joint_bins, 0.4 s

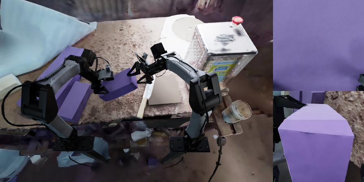R joints 24 105 82 -44 -57 27, 306 -15 187, -15 85 -51, 9 -50 -86, 98. L joints -16 94 71 -58 32 65, 286 136 135, -1 -55 -84, -99 -9 7, 87. Camera -170 -34 885, 49 1 -87, 1 -100 -1

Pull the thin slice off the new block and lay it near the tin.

128 128 128 128 128 128 255 128 128 128 128 128 128 121
